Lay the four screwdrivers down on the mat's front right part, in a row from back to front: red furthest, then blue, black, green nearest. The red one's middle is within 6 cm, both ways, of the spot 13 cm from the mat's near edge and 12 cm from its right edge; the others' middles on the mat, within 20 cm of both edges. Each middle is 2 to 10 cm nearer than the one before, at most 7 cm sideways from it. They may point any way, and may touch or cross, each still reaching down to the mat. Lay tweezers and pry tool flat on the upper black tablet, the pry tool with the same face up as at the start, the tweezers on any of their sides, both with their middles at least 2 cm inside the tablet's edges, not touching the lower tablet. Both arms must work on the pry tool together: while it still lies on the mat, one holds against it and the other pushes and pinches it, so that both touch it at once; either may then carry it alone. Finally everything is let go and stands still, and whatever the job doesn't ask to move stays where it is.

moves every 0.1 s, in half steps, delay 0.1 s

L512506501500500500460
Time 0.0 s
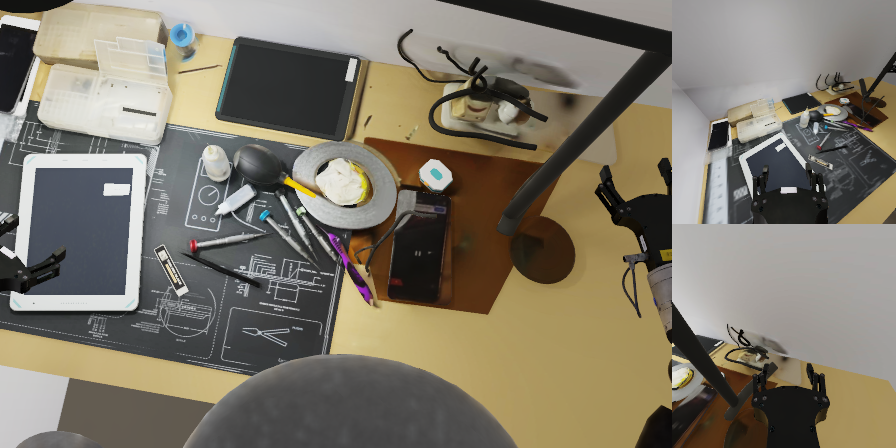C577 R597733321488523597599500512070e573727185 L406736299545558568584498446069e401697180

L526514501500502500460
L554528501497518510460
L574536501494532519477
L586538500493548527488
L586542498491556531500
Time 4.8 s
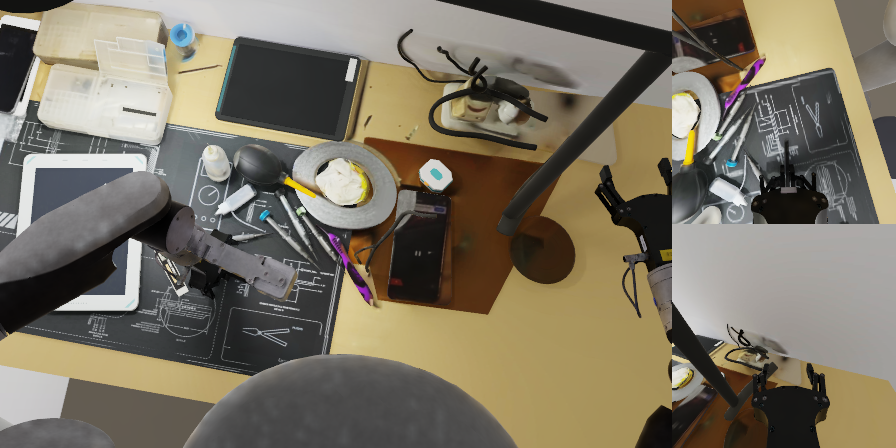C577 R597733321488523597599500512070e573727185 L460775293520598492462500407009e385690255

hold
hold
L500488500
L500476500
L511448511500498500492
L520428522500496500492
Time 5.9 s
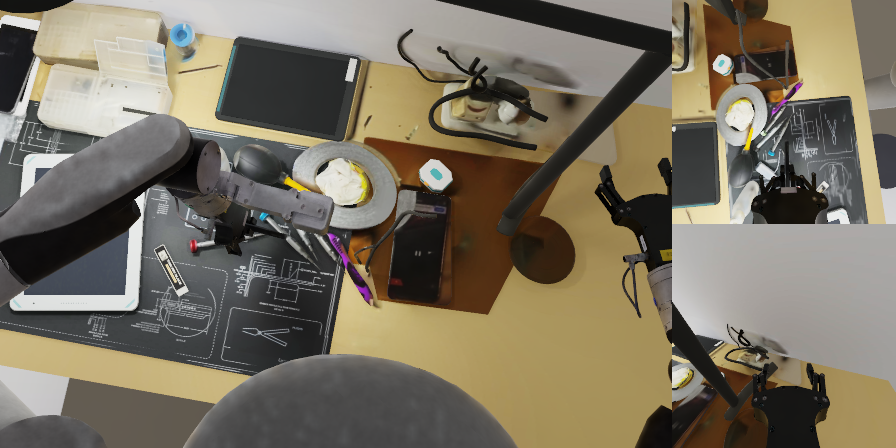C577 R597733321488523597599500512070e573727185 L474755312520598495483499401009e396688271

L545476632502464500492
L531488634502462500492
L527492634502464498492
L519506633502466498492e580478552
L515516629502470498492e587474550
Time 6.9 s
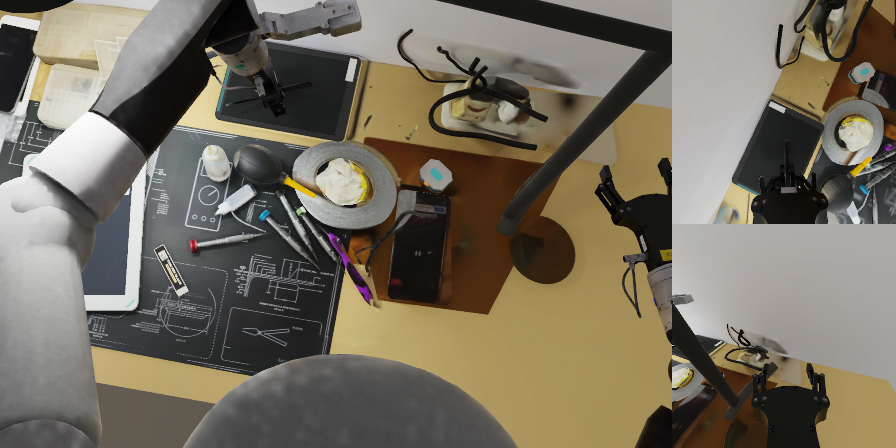C577 R597733321488523597599500512070e573727185 L478767361519598507529501404009e428687290

L504530498
L506512499e502496502
L506504499e498492504
L500496504
L500496504
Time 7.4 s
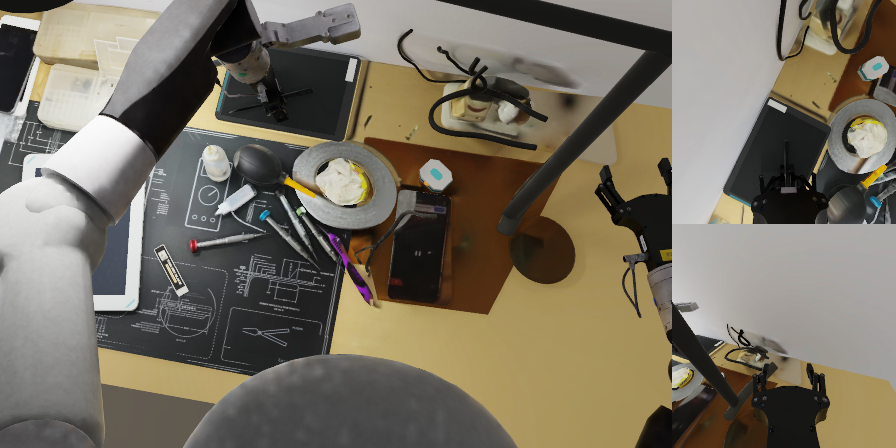C577 R597733321488523597599500512070e573727185 L479771360520598506530500404009e430688290

hold
hold
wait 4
R493504489500498500460 L500498500500500500514
R484510476498498500460 L500496500500500500507
R467522449496494500466 L502480498500500500505
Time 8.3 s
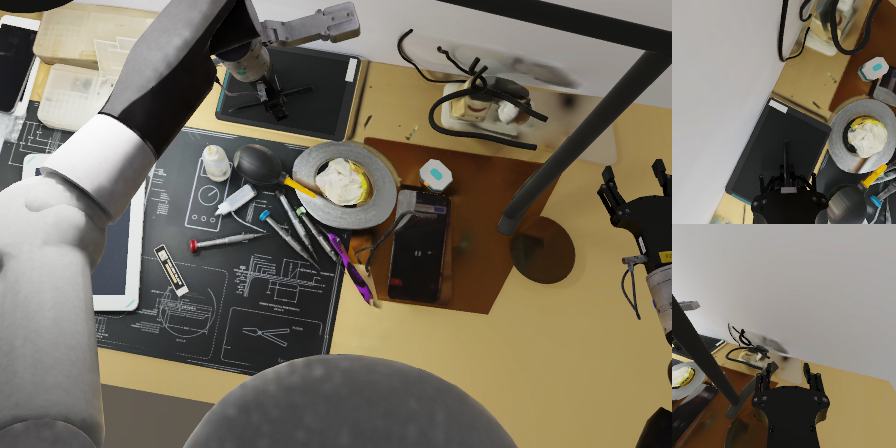C577 R596733320487523597599500513049e572726183 L479771361520598506529500404013e429688290

R453532428494492501485 L501468494
R436544406488488501495 L499446470500512498500
R425548391486484501500 L498430444500524498500
R415550390486480501500 L493444410500538498500
R407552395484480502500 L494464382500550498500e409464473
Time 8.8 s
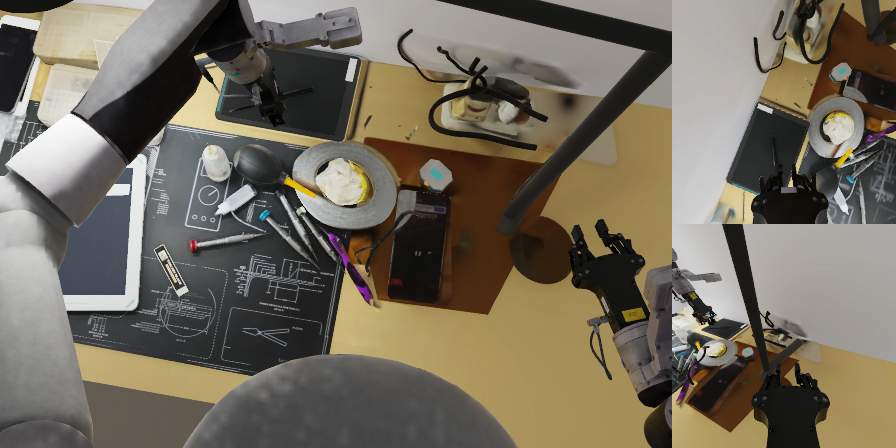C577 R579742297475530592597502526025e565717164 L480757350523597503514500401016e417683287

R394546406482478502500 L477486368498558496500e406462465
R385542413482476502500 L459492371500564498500
R376536428482474502500e503446453 L432502382498566498500
R371532436480474504500e513456465 L415508392498568496500
R364528447480472502500 L396516404496564496500
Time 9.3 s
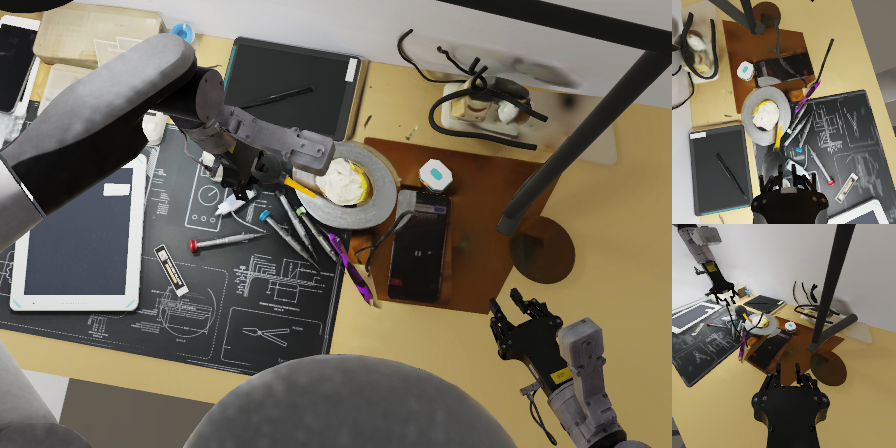C577 R550752277456543579589508545025e562706151 L469755319525596488457500410016e396676277

R361524457482472502500 L390520406496562498500
R358518470482470504500 L393522412498556498500e442464439
R357516478482470504500 L397522416498550498500e448464441
R357512498484472502500 L415530434498538500500
R356510510486472503500 L435538448498528500500
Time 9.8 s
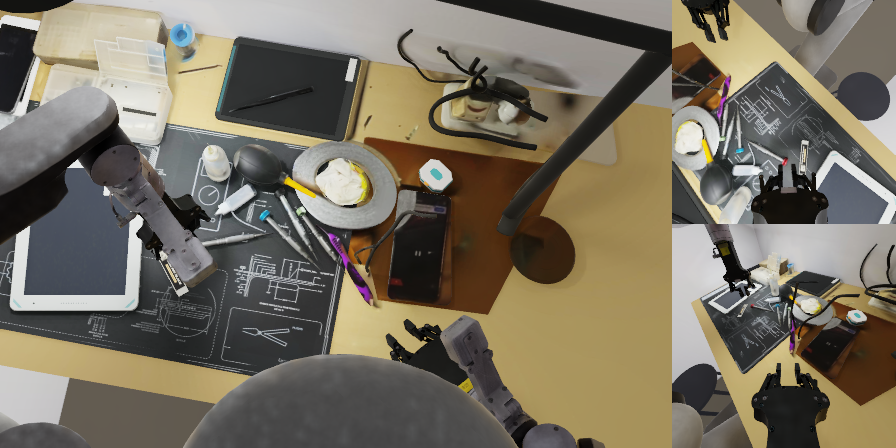C577 R518759269440554559577518561025e564708154 L446760300519595476421500438016e383670264

R356506524486472503500 L462542466498518498500
R358506532486472503500 L480540480498510500500
R357502540488474503500 L493524491
R359506540490476503500 L499510494
R357504540490478503500
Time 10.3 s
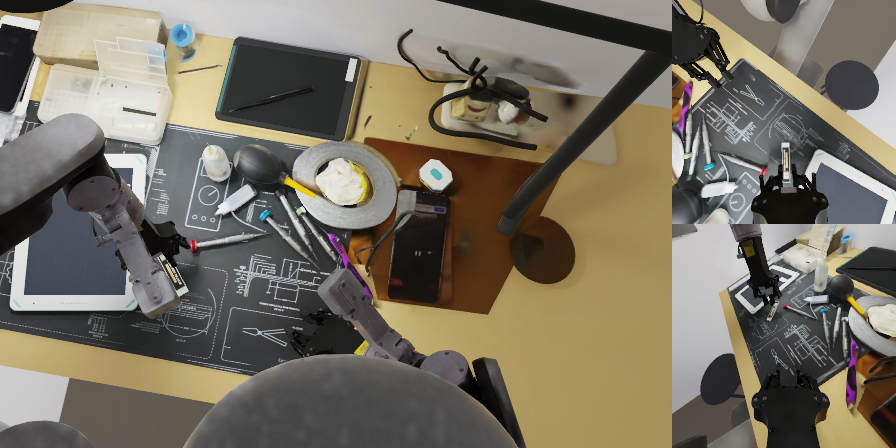C577 R480763274427560533559530575025e558727180 L439767295516595474414500448016e381670261

R359506540490478501500e446534630
R367502539492482503500e448520620 Le503486508
R383506536494484501500 Le503484510
R404504528494488501500
R420500524496492500500
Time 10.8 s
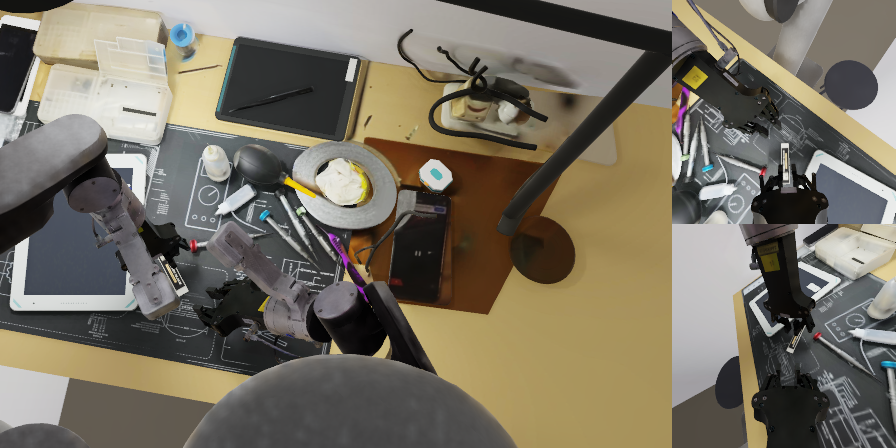C577 R452766281423562517548537579025e546732204 L439768295516595473414500449016e381668262

R445502515498494500500e483496552
R463500510e500498542
R487502507
R496502502
hold
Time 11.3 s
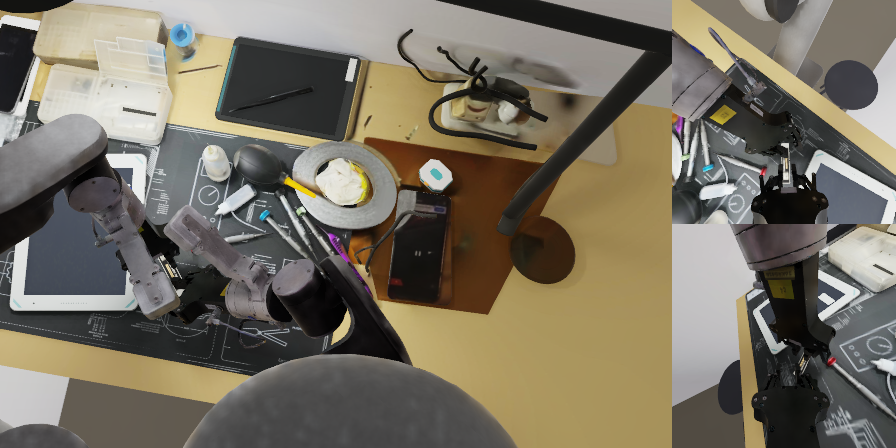C577 R441766284423562514545539581025e541731214 L439768295516595473414500449016e381668262

hold
hold
hold
R502506498 L499510506500500500510
R503510494 L497518510500500500510
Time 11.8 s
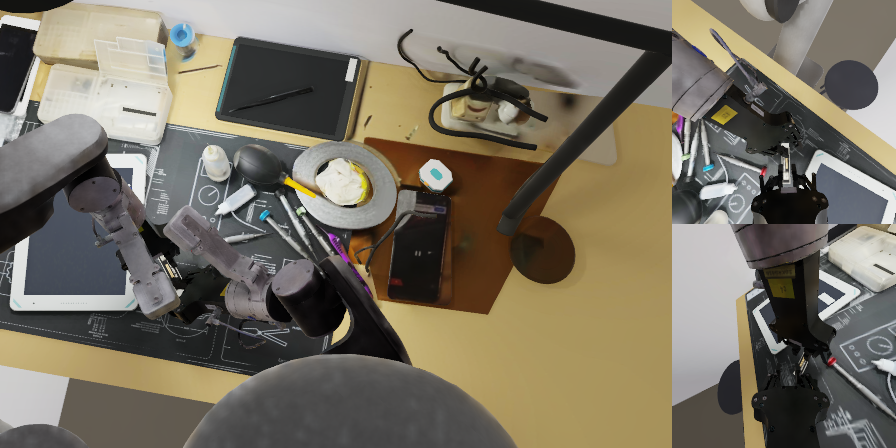C577 R441767284423562514545538581025e542732214 L439768295516595474414500448018e381668262

R503518494 L496524504500500500508
R502520496e521502512 L498526500
R500518498e526502518 L498522496
R504516502 L498516496
R502510500 L498510496
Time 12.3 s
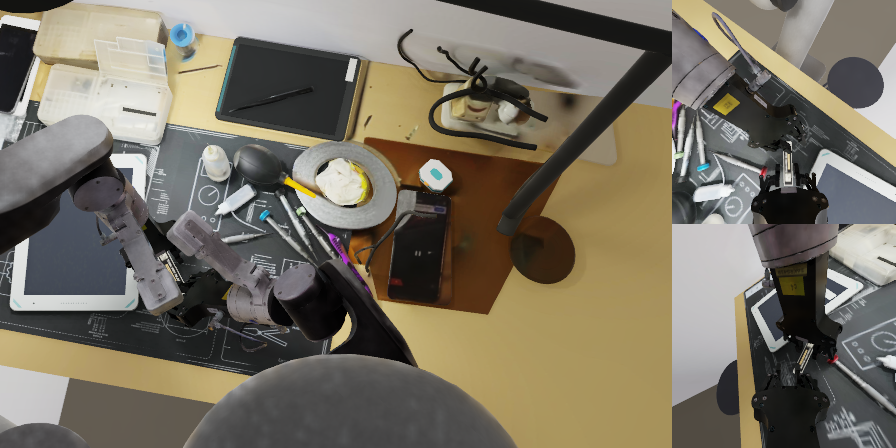C577 R441770283422561514545539581025e545732216 L439773296517595474415501448026e383670264

R504512500 L498506498
R504514498e520500516 L498504498e503492508
R506516497e524500520 L500504498e503490508
R510516499
R508514499
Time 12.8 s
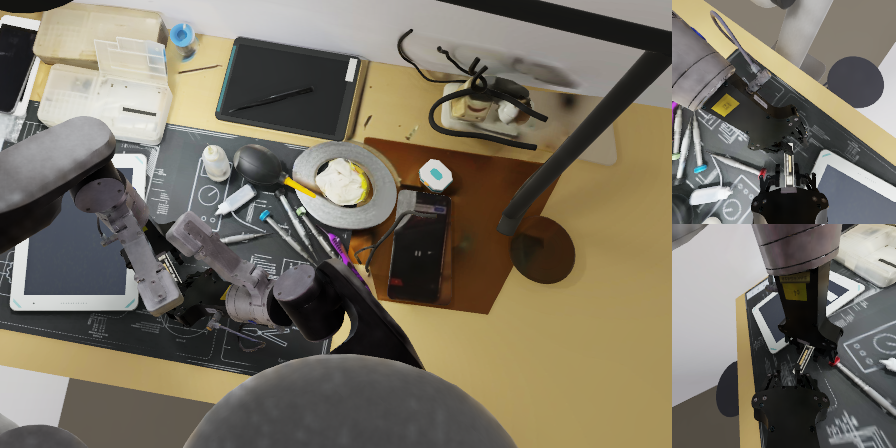C577 R440770283421560514544539581025e547732218 L439774296516595474414500448026e383669265

R508514499
R508514499
R508514499
R508514499
R508514499
R508514499
R508514499 L500504498500500500482
R508514499 L500504498500500500482
R508514499 L500504496500500500487
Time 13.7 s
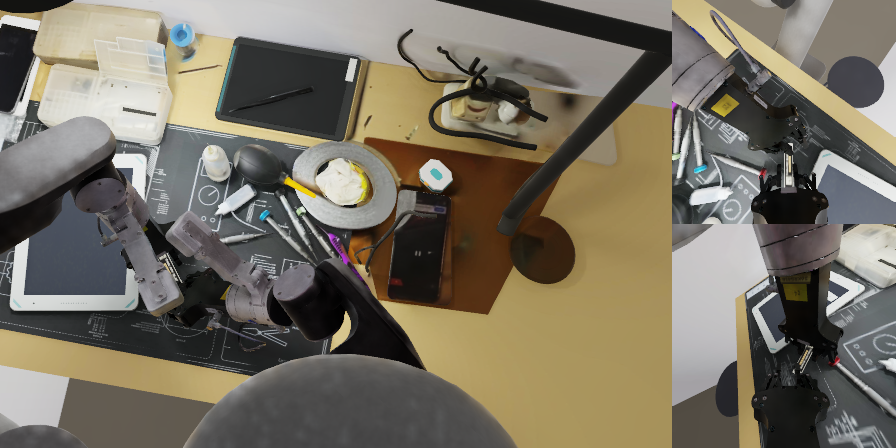C577 R440770283421560514544539581024e547732218 L439774296516595474414500448017e383669265

R508514499 L501502494500500500495
R508514499 L501502494500500500495
R508514499 L501502494498500500495
R508514499 L501502494
R508514497 L501502494
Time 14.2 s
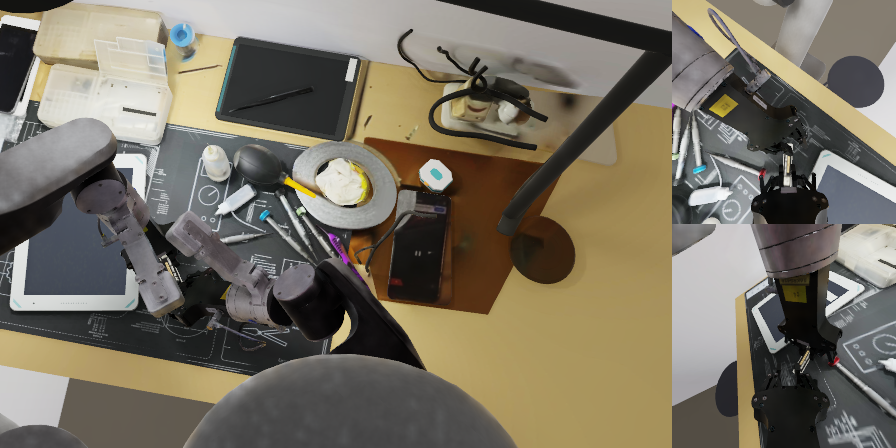C577 R440770283422560514544539581024e549732218 L439774296516595474415500448013e383669265

R508514497 L501502494
R508514499 L501502494
R508514499 L501502494
R508514497 L501502494
R514500497 L501502494
R518486496 L501502494
R547468489 L500490496
R571452485502502500500e566504481 L502478498
R608468479508506497500e601502462 L513454509502498500490
R632486473514506495500 L524436518502494500490
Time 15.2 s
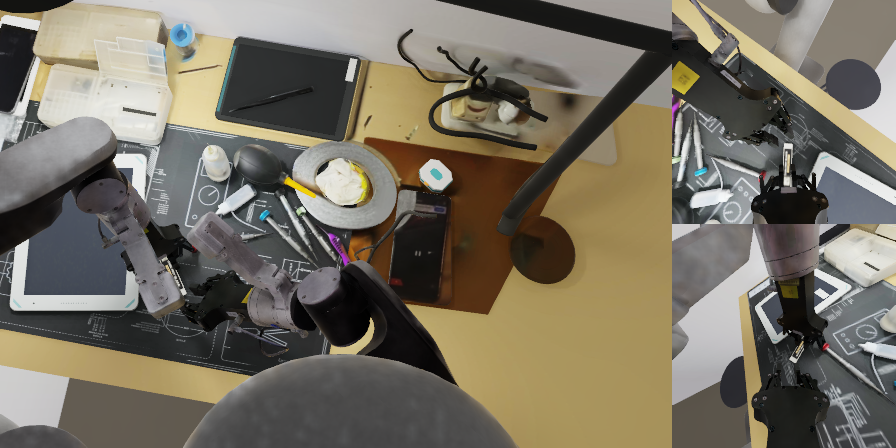C577 R451763281423561515546538581024e557732214 L440771295516595473415499448013e383668265

R643500466516508494500 L555430533502480498490
R643500466516508494500 L583434544502468500490
R645500464517508492500 L605448550502458500490
R643498466517508492500 L616460551502452500490
R643498464517510490500 L613468563502446498490
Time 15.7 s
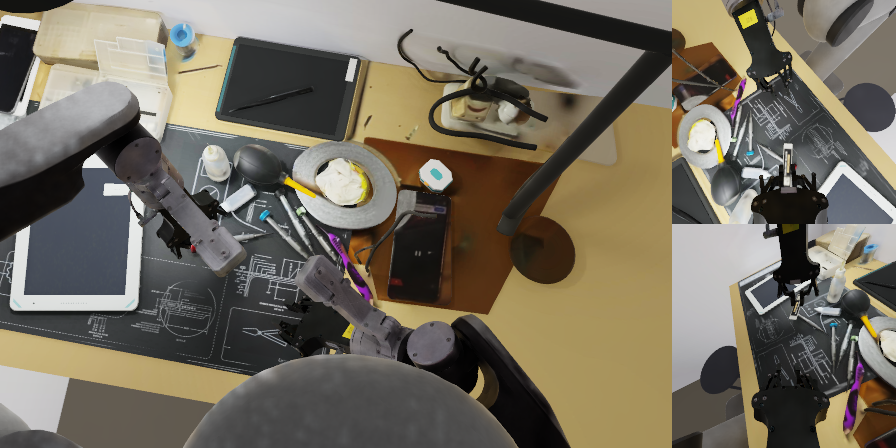C577 R486760275426561530552522582024e586724196 L458757304523595478433499426013e387667271

R643496464517510490500 L610472574502442498490
R643494466515508492500 L590480594502438500490e557506553
R646496470513508491500 L576486603502440500490e563512550
R636498476511506491500 L556490621502440500490
R623498480509504493500e542390460 L548496624502440498490
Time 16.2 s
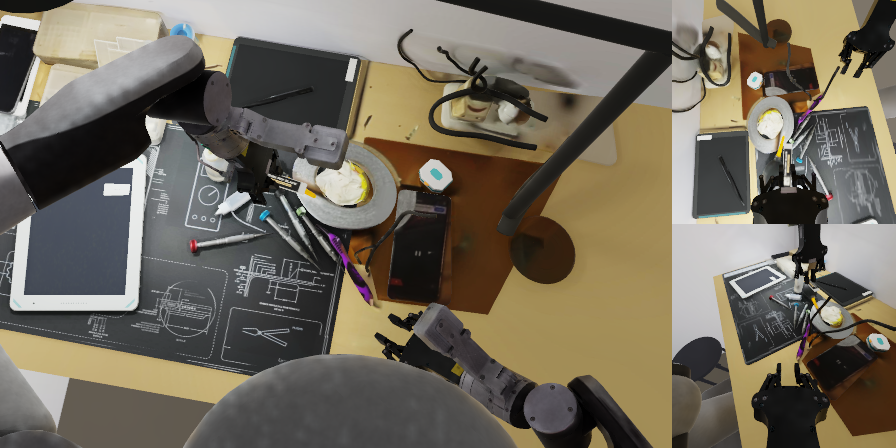C577 R524756270433557548560505579024e609696176 L482752329531595496487500401013e403670284

R599500488505504493500e521420468 L538512619500446500490
R581502490502504496500 L537522611500452500490
R556502495 L528546580500462500490
R540504496 L519566548500472498490e553558505
R518502496 L508570519498484498490e536554496
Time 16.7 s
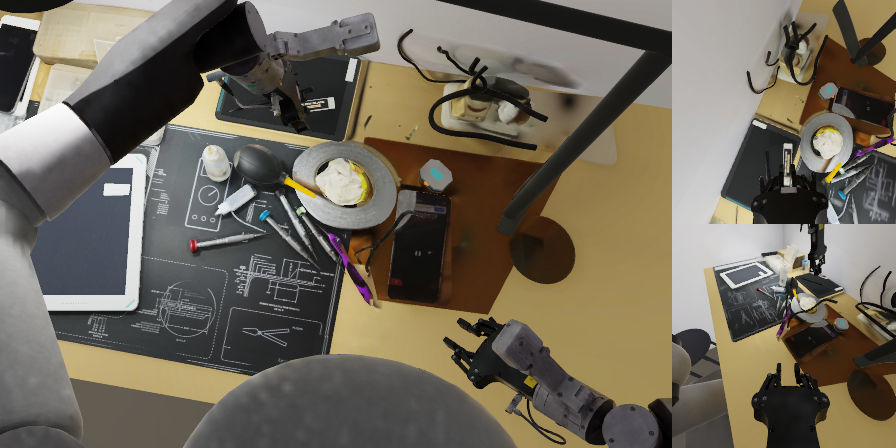C577 R541755269435557551562500578024e614681171 L489758352530595509524501403013e418677291

R506502497 L505562508498490498490
L501542506
L500528502
L500512502
hold
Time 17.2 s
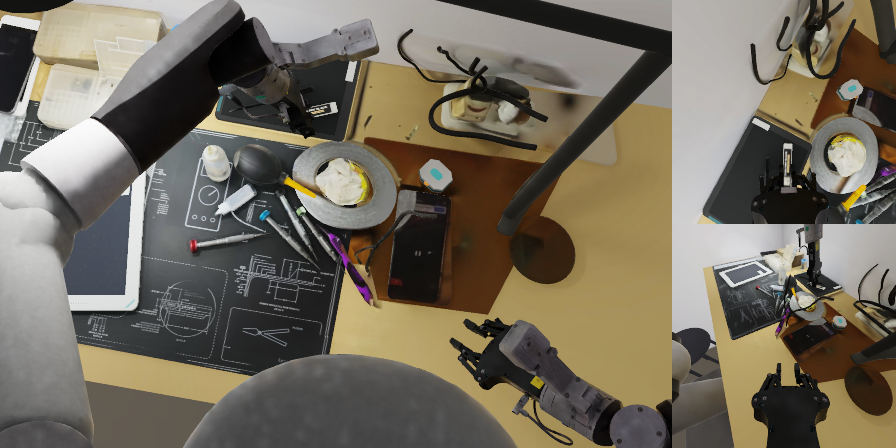C577 R543755269436557551562500578024e614681170 L490770354530595509530500405013e423685290

hold
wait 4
L500498500500500500514
L500494500500500500505
L500482500
L498468500
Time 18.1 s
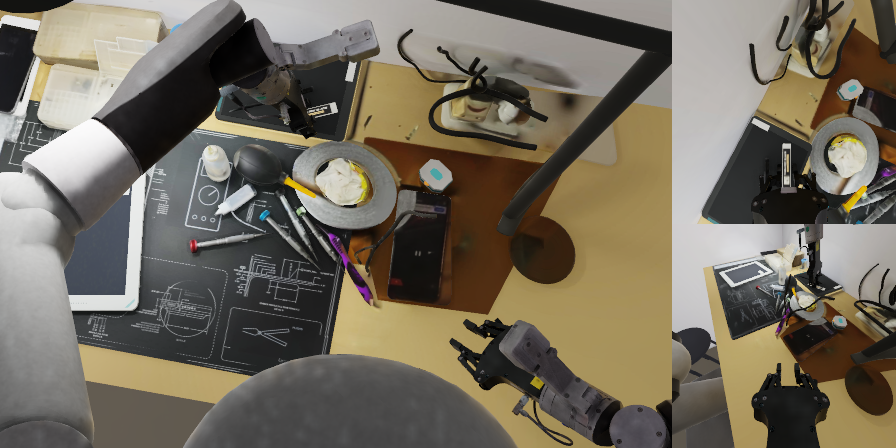C577 R543755268436557551562500578024e614680170 L490770354530595510530500405019e422685290

L493440487500502502500
L487420473
L472426438500504500500
L459442408500506500500
L445470389498506502500
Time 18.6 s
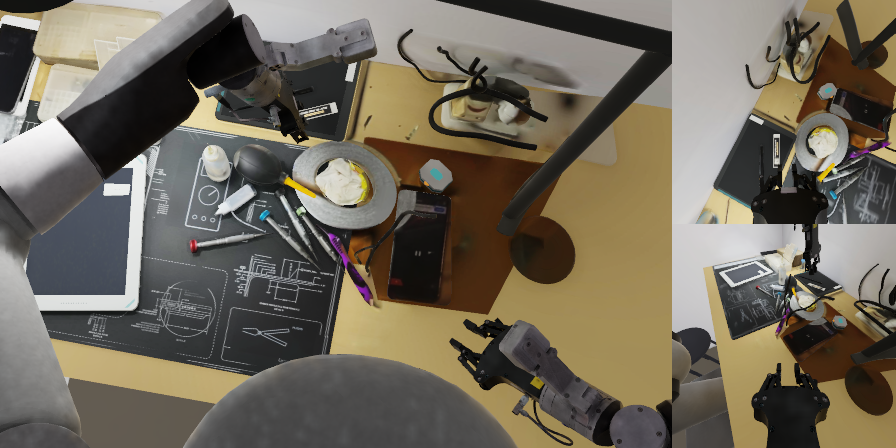C577 R543755268436557551562500578024e614680170 L487755345529595509528501404018e412679287

L440490385498506504500
L432506386498506504500
L429514388498506502500
L427528397496504502500
L430540404496504502500
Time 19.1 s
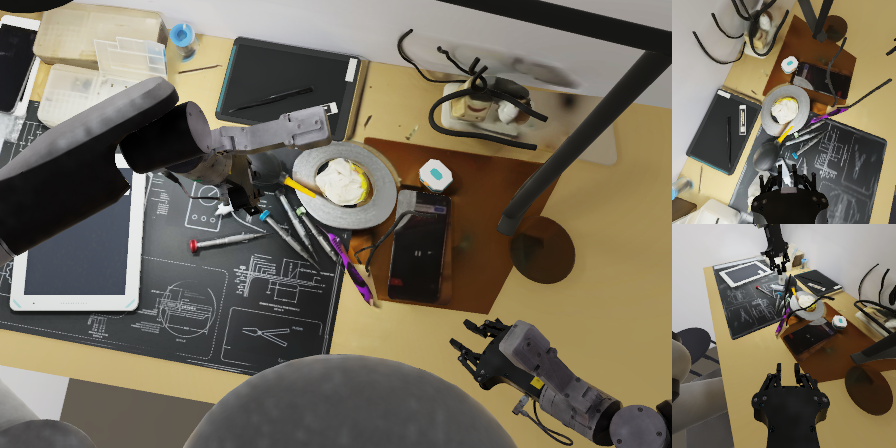C577 R543755268436557551562500578024e614680170 L471754318527596508522501402018e391677272

L447552429496504502500
L461562448
L479554472
L488544483498502502500
L495522494
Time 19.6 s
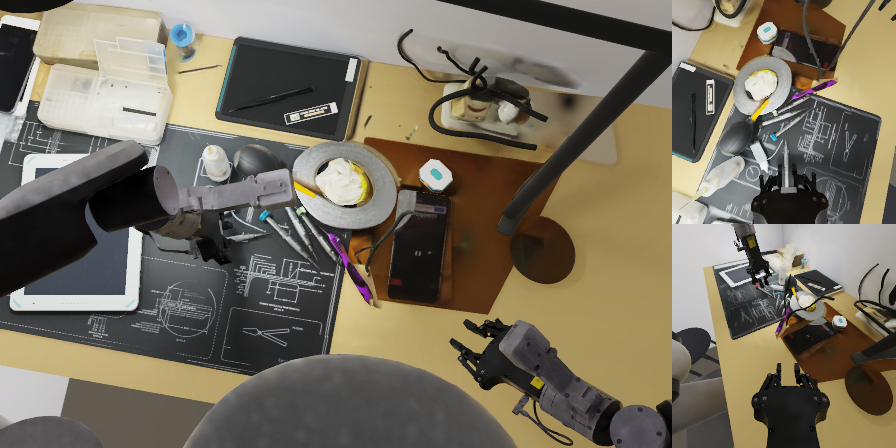C577 R543755268436557551562500578024e614680170 L462766305526596506520500402018e383677261

L501508494
hold
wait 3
L498508498
L496514500
L494522501
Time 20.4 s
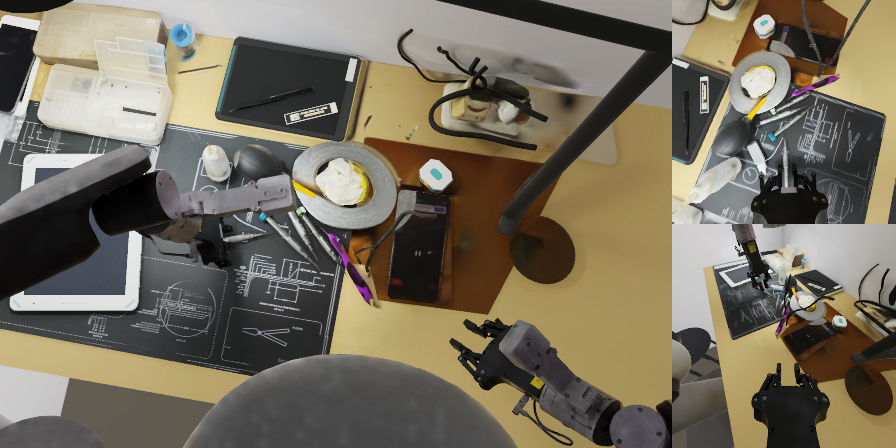C577 R543755268436557551562500578024e614680170 L461769305526596505519500402018e383678261

L496526502
L498524500
L500516498
L500508498
hold
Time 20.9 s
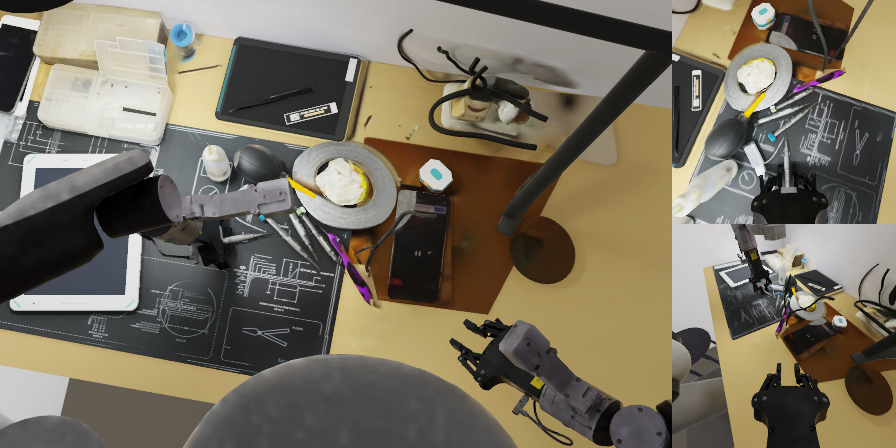C577 R543755268436557551562500578024e614680170 L461774305526596505519500402018e384680262

hold
hold
L500500500500500500482
L500500500500500500482
L500500500500500500490
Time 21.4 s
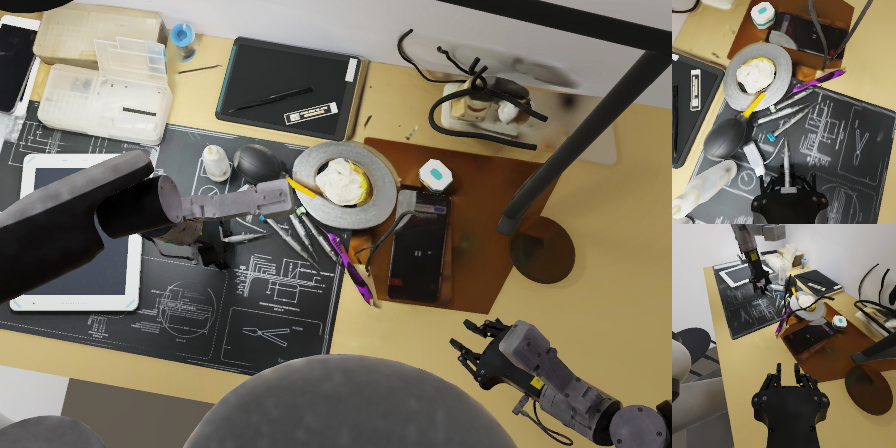C577 R543755268436557551562500578024e614680170 L461774305526596505519500402010e384680262

L500500500500500500491
L500500500500500500491
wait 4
L500488500
L500476500
L507450493500512500491
L515432484500522500491
L531450469502542500491
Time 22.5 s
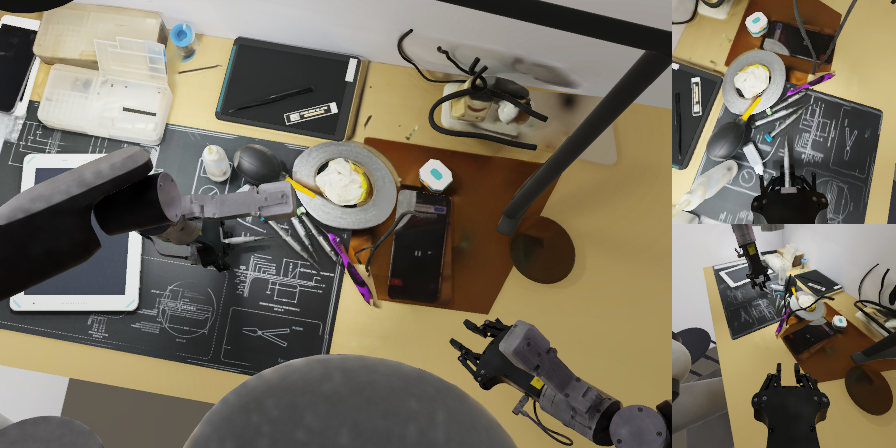C577 R543755268436557551562500578024e614680170 L462768303526596503513499401009e384678262

L542474454502556500491
L545504447500558500491
L540522456500552500491
L527540467498538500491
L516548482500524500491e519530512
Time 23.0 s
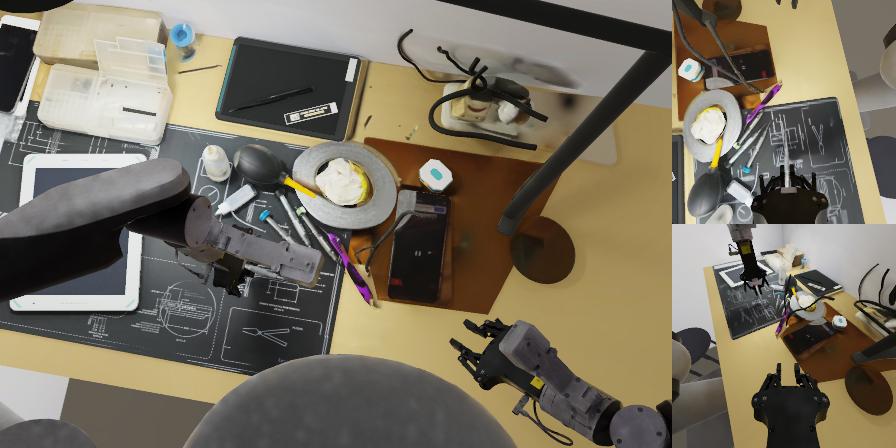C577 R543755268436557551562500578024e614680170 L471767293525596492469501405009e387676268

L505540489500512500491e512528503
L503528490
L502512498
L500504500
hold
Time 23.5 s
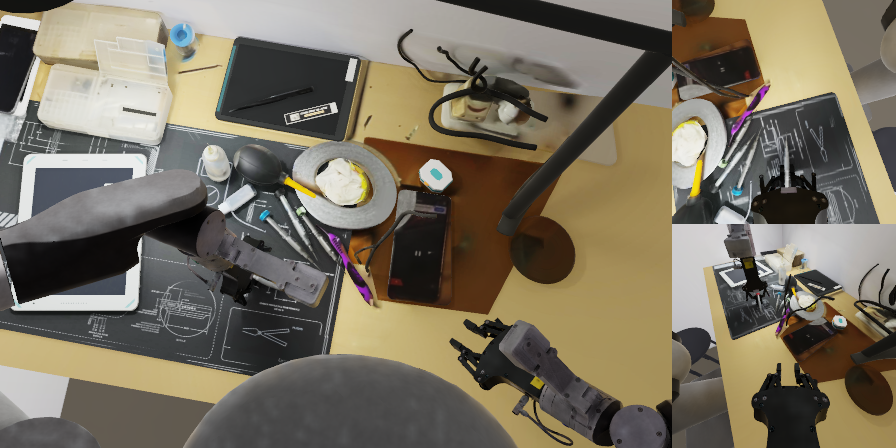C577 R543755268436557551562500578024e614680170 L472774291525596490461501408009e389680269

hold
L500498500500500500514
L500494500500500500507
L500482500500500500505
L500470502
L506450518500508500500
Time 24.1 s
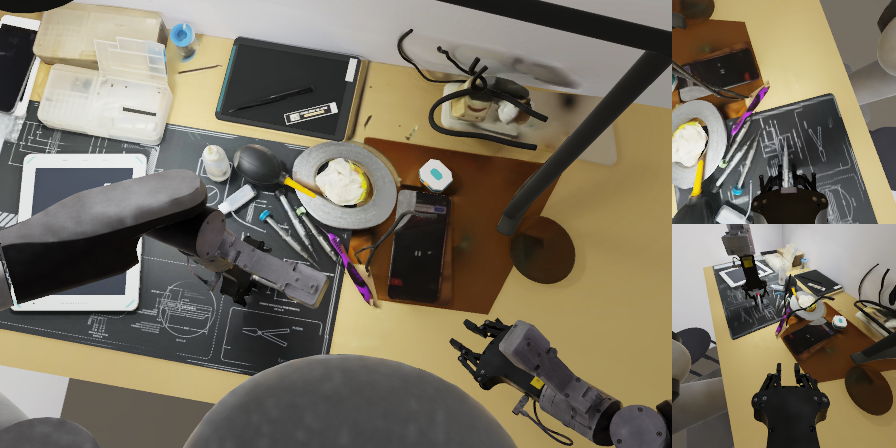C577 R543755268436557551562500578024e614680170 L472772291524596490461500408016e390680270

L513432529500518500500
L530446563502532500500
L542468584502542500500
L538502577502536500500
L530526557502528500500
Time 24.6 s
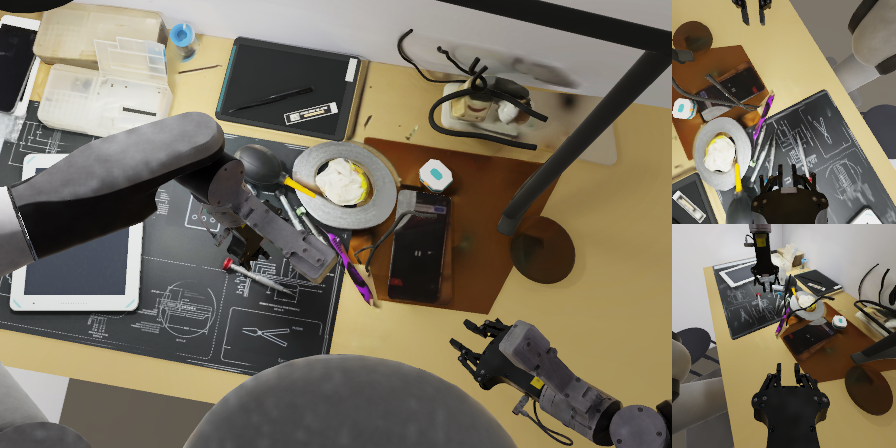C577 R543755268436557551562500578024e614680170 L478762302521596484440500420016e396677278

L513536527500518500500
L507532509500510500500e524494518
L500520502e511488511
L498504502
L502496502
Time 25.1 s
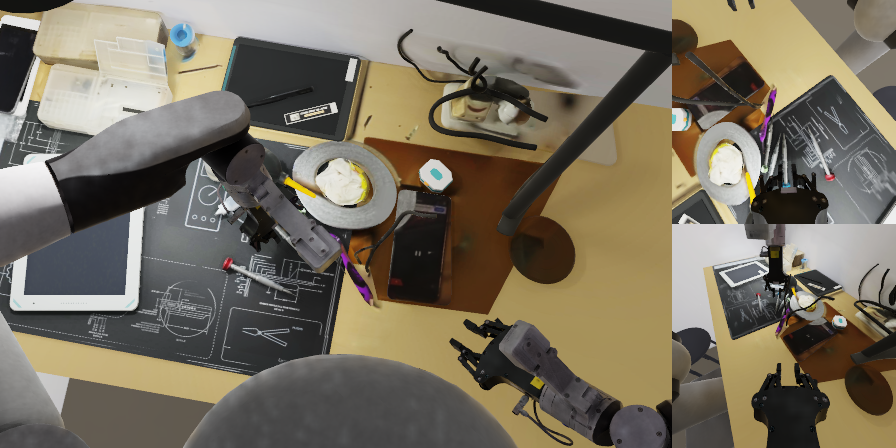C577 R543755268436557551562500578024e614680170 L480769308519596482430500428016e404677284

hold
hold
L502504500
L504510498
L504522496
L504530496500498500500
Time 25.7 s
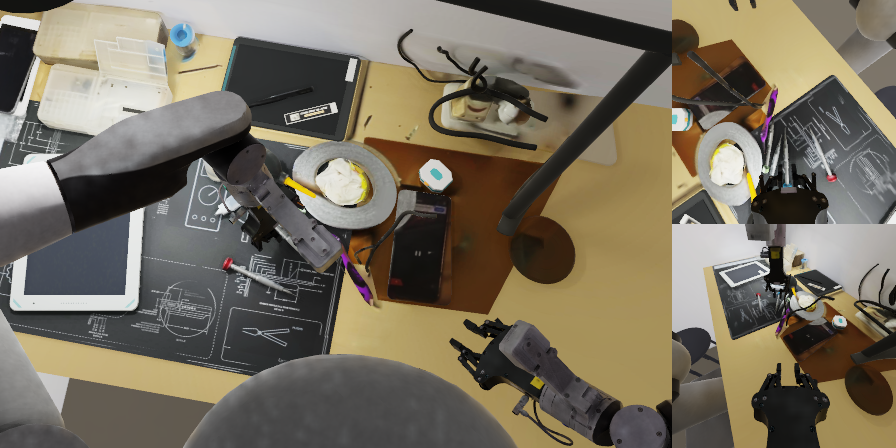C577 R543755268436557551562500578024e614680170 L481770308520596482431501428016e405677284

L500526496e509496507
L498518496e509490509
L498504502
hold
hold
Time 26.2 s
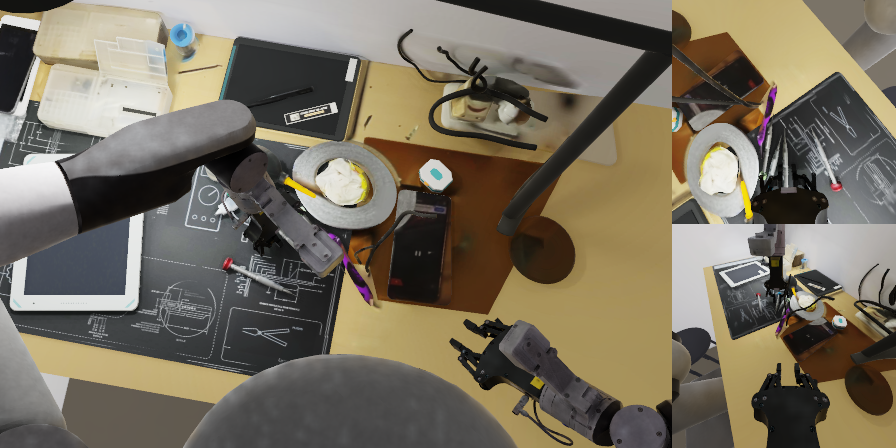C577 R543755268436557551562500578024e614680170 L481774307520596482431501428016e406677285

hold
hold
L500500500500500500483
L500500500500500500483
L500500500500500500491
L500500500500500500492
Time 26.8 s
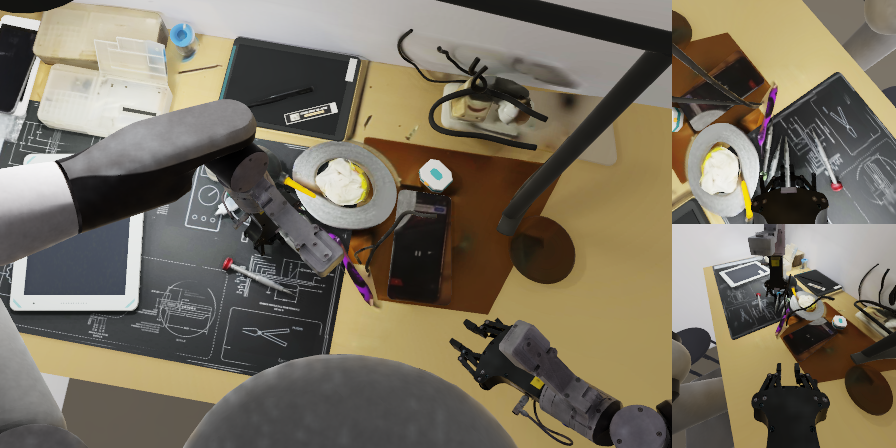C577 R543755268436557551562500578024e614680170 L481774307520596482431501428009e406677285

L500500500500500500492
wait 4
L500488500
L500476500
L493452489500494500492
L486436475500488500492
L468452441500474500492
L453474412500460500492
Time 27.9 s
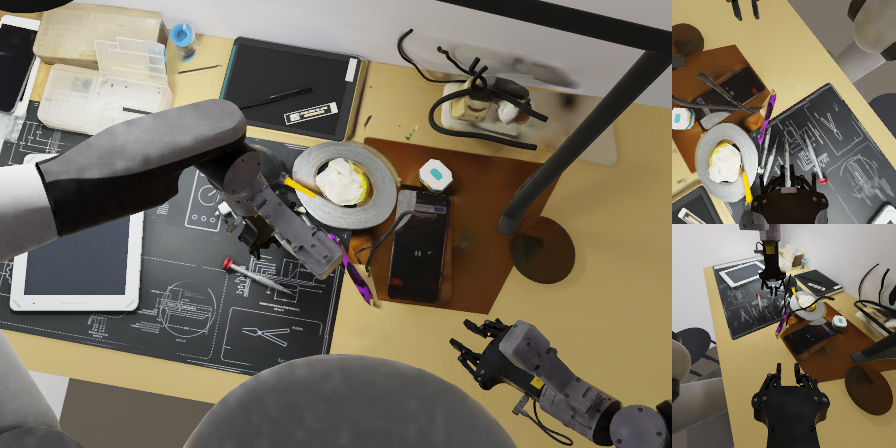C577 R543755268436557551562500578024e614680170 L479763301521596484439501421009e399673280

L448508405500460500492
L456528416500466500492
L470544439496478500492
L480552462496488500492
L490542483498494500492
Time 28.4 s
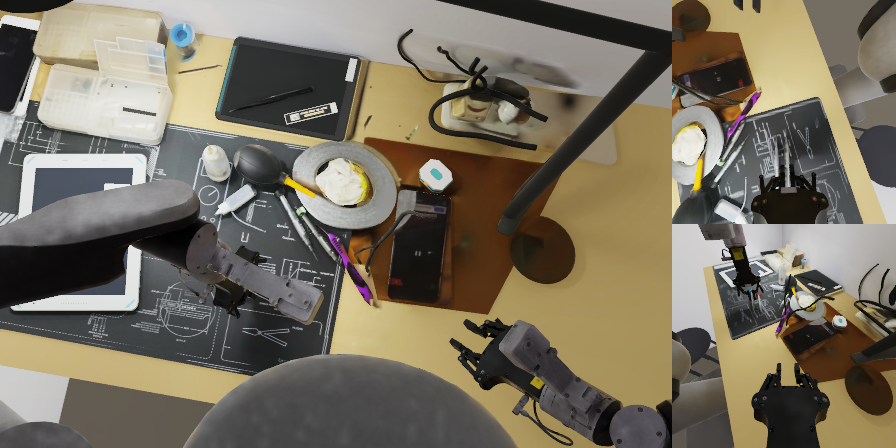C577 R543755268436557551562500578024e614680170 L471769285525596490460501408009e387673269

L491532491
L498516496
L500506496
hold
hold
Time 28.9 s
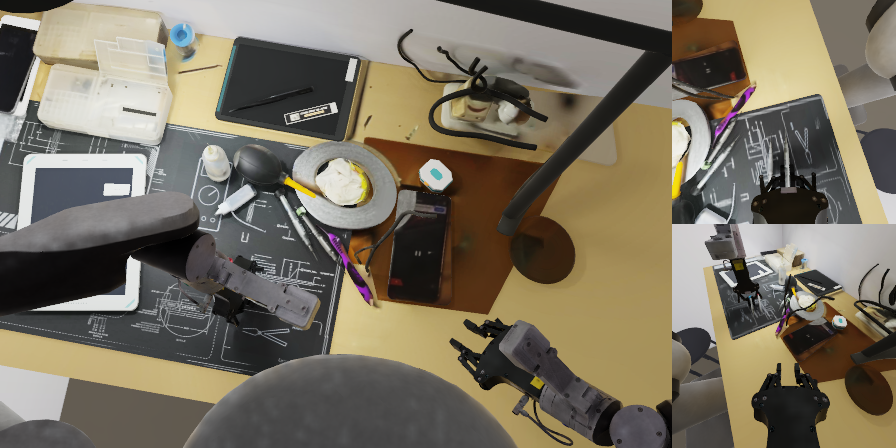C577 R543755268436557551562500578024e614680170 L470774284525596490462500408009e387675268

L500498500500500502514
L500494500500500502508
L502476502500502500506
L503462506
L520444536502522500500
L538432559502542500500
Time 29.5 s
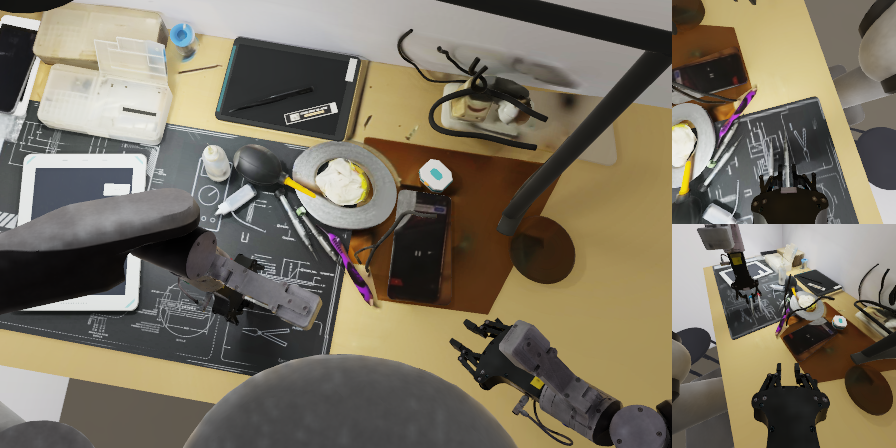C577 R543755268436557551562500578024e614680170 L471767284523596486455498411017e390674272

L557450593504558498500
L564478602504566500500
L559506593504558502500
L552524575502548500500
L529536545500532500500
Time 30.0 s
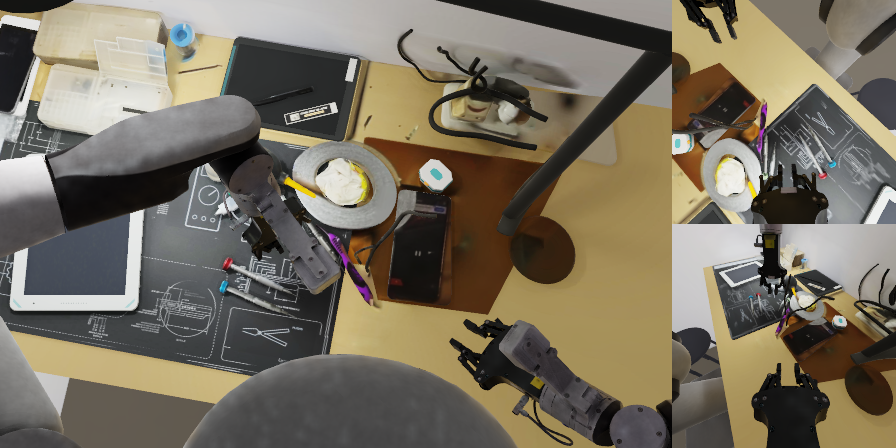C577 R543755268436557551562500578024e614680170 L485763305516596478417501445016e406672286

L514538523500518502500
L503526506500506502500e523496512
L502508500e511488507
L498498502
hold
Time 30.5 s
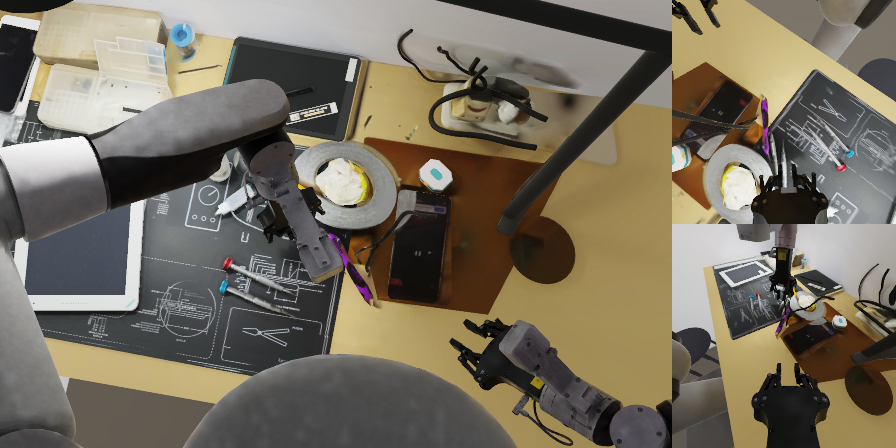C577 R543755268436557551562500578024e614680170 L486768308513597477413500451016e414673290

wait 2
L500506500
L500512498500496500500
L498520498
L498522498e511494505
L496520498e511490507
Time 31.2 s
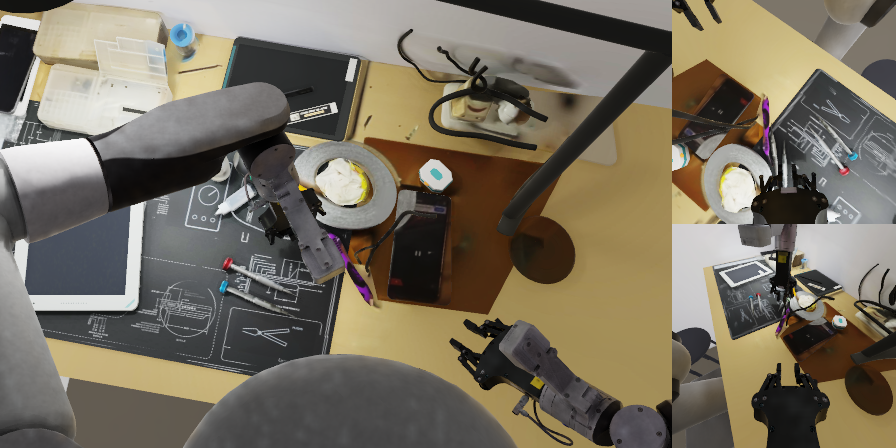C577 R543755268436557551562500578024e614680170 L487771308514596478414501449016e414673290

L494514501
L494512501
L492512499
L498506500
L498504500e504494504
